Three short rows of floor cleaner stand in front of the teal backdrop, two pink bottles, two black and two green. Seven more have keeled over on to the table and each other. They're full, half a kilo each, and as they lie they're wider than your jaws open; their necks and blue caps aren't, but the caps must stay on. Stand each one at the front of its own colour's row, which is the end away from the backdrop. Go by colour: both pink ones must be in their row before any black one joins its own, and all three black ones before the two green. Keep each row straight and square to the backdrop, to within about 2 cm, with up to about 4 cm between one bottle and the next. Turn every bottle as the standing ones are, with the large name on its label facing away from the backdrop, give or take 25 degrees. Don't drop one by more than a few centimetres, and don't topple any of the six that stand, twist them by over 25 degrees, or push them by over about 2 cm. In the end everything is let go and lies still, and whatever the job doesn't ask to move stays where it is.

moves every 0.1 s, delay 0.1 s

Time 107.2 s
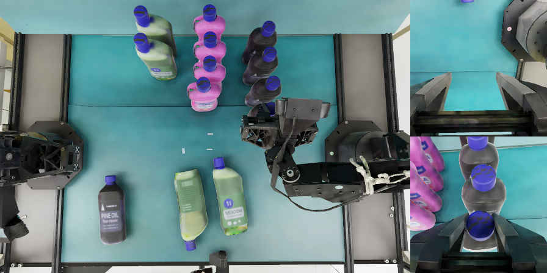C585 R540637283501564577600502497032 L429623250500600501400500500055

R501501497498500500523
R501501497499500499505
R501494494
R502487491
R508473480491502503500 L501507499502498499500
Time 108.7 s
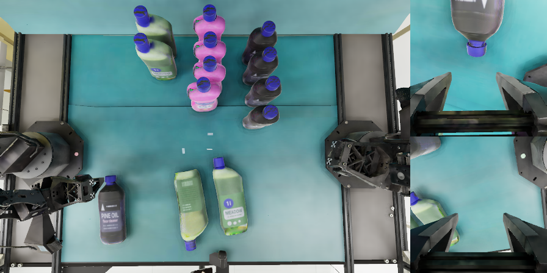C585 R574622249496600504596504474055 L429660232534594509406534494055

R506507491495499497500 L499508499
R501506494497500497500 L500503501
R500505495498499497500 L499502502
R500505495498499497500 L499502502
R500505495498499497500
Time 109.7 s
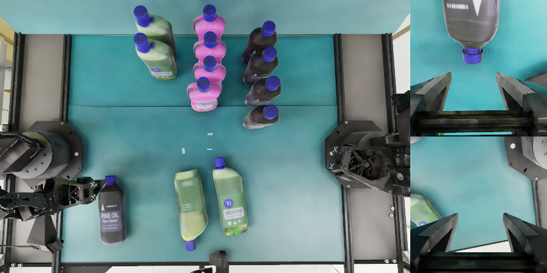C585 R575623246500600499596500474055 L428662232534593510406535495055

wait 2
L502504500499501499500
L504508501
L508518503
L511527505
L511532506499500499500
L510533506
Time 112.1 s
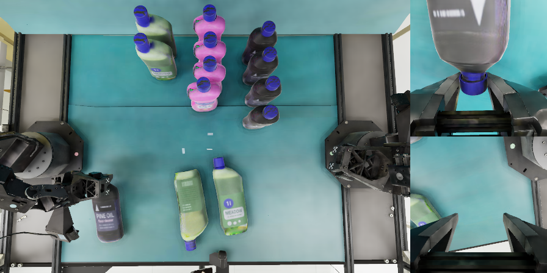C585 R575623246500600499596500474055 L433666234531594515405530506028

L506429470535508504490
L506433468546506503490
L513442469550504502490
L518447472550502501490
L532452484540501500490
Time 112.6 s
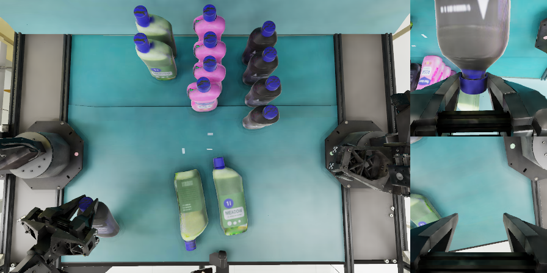C585 R575623246500600499596500474055 L436642223526568569404508528028

L543453492531502499490
L558454503519502497490
L567455511511501496490
L572459516506501495490
L574463517503502495490
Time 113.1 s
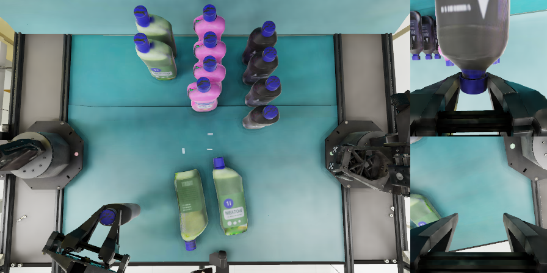C585 R575623246500600499596500474055 L459627225526544586405495532028

L575470517502503494490
L577474517502503494490
L578478518502503494490
L578480518502504494490
L578480518502504494490
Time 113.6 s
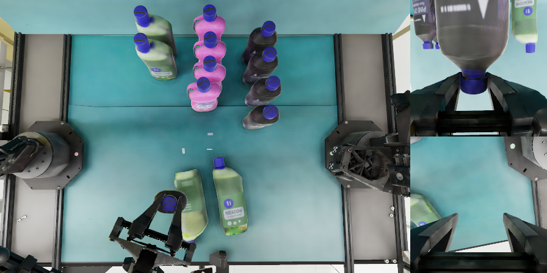C585 R575623246500600499596500474055 L493624233530541586406495535028

L578479519502504493490
L576478521502504493490
L575476524502503493490
L568481528502503493490
L562487533501502492490
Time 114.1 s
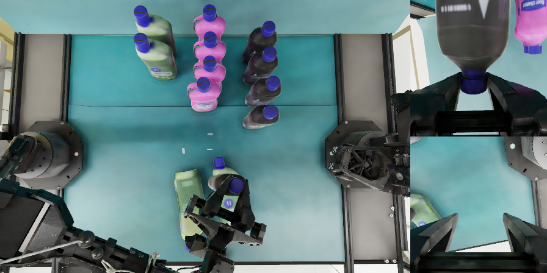C585 R575623246500600499596500474055 L526626243534539585408494540027

L549494531500502493490
L539500529500501494490
L525498519500501495490
L515495508500502496490
L508478501500502494490
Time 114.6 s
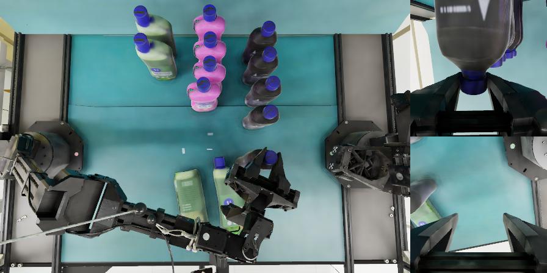C585 R575623246500600499596500474055 L541638256534539585408494539027

L504469496500502493490
L502469496500501493490
L502468495501502493490
L502469496501501494490
L502469495501502494490
L501471496500501494490
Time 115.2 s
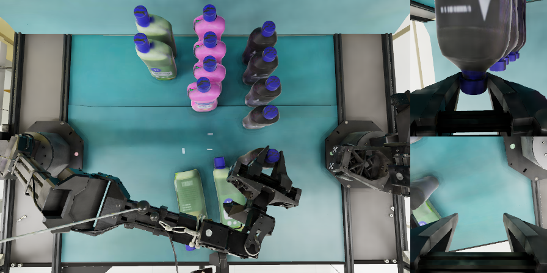C585 R575623246500600499596500474055 L542636256536538585409496541027

L500475498500501495490
L499479498500501496490
L499482499500500497490
L499490500
L500496500
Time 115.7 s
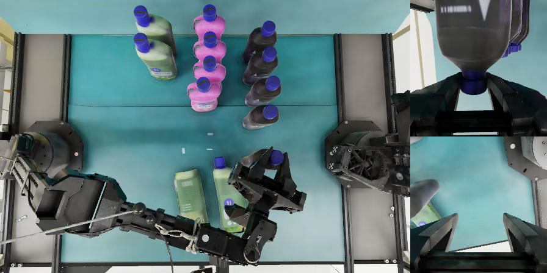C585 R575623247500600499596500474055 L542630255538537585409499541027

hold
hold
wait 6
L500503505502500499490
L500504510504500498490
L500510519509500497490
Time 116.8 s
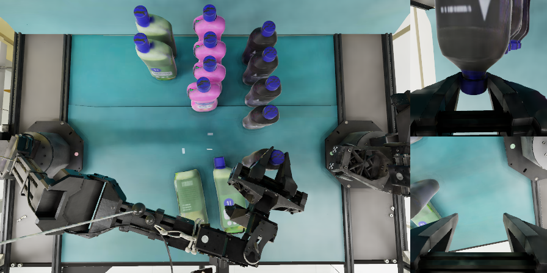C585 R575623247500600499596500474055 L543630255539534585409500542027

L499514529512500495490
L499518529510499496490
L499519525507499498490
L498515515504499500490
L498514506
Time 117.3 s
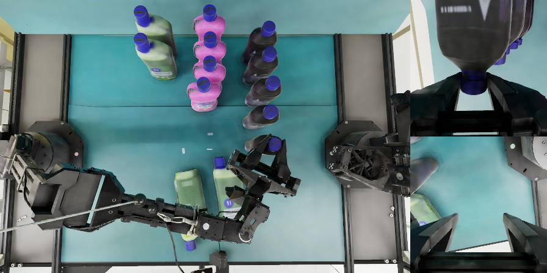C585 R575623246500600499596500474055 L543635264541522589409501542027

L498511502
L498509501
L498509501
L498509501
L499508500501500501529
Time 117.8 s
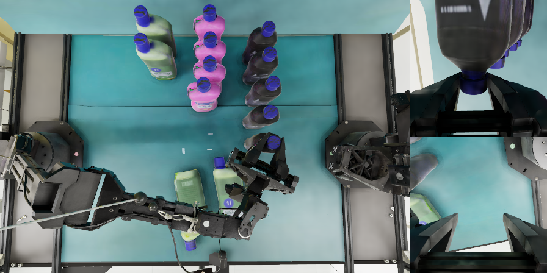C585 R575623246500600499596500474055 L543636264541522589409501542027

L500506499501500501529
L501506498500500501523
L500509499499500502505
L498505496
L497500492
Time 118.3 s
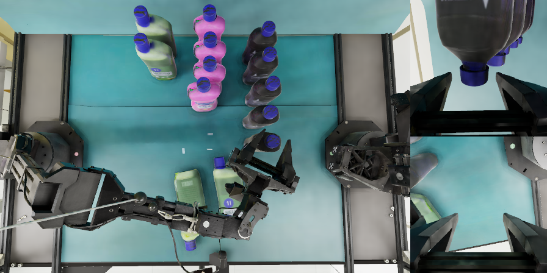C585 R575623246500600499596500474055 L543634264541520589409501542055

L493493485491501504500
L490492478483502506500
L484500474468504509500
L480511471457507512500
L472528471447508515500
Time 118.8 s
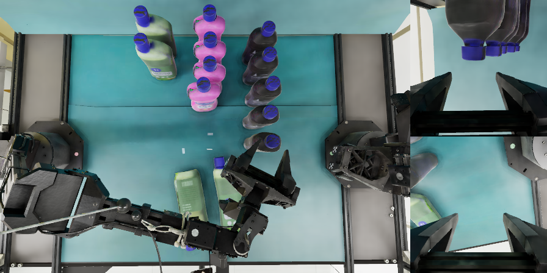C585 R575623246500600499596500474055 L538629254543549576411507546055

L465542474442508518500
L457553480440503517500
L450558482438499516500
L451561490439490513500
L455561497439482512500
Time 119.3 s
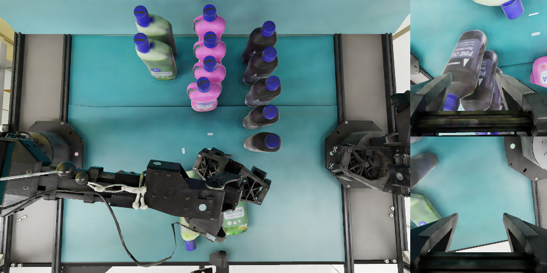C585 R575623246500600499596500474055 L519645246531595507411526537055

L466558507446476509500
L476553513453473508500
L487540511466478506500
L493532507477483505500
L496527500486490505500
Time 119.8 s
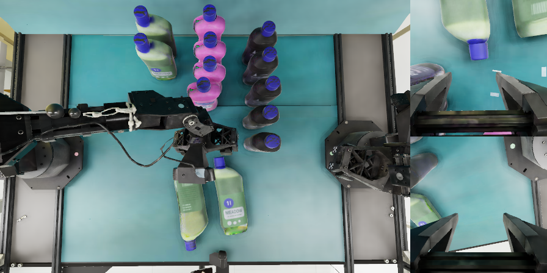C585 R575623246500600499596500474055 L510659253531587462405530492055

L497523495491495505500
L497521494493497504500
L497520496494497504500
L497520496494497505500
L497519496494497505500
